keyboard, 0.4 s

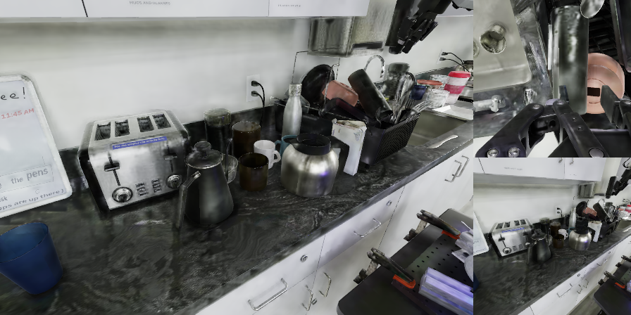R 557 79 848, -21 94 27, -91 -9 -40, 39. Camera 583, -1 50 87, 100 3 0

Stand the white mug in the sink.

> a49 f4 s28 k1 e1 l1
